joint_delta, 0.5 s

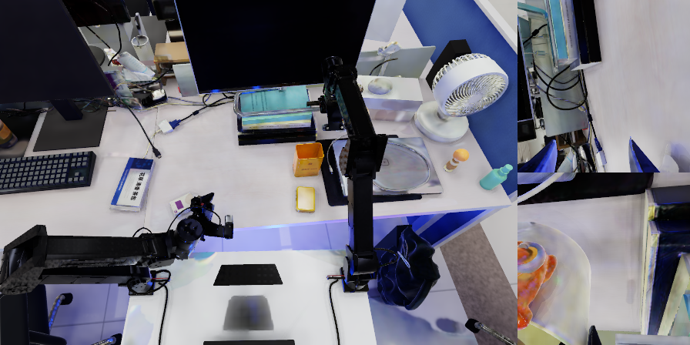R joints 4 137 138 -72 9 -174, 541 -292 115, 31 -14 -94, 7 99 -12, 5. L joints -71 57 12 19 -48 71, 207 105 109, 89 -32 -33, -32 10 -94, 46. Camera -180 -46 914, 51 1 -86, -1 -100 -2

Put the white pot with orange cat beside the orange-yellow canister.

R512374394478505511495 L500500500500500500499
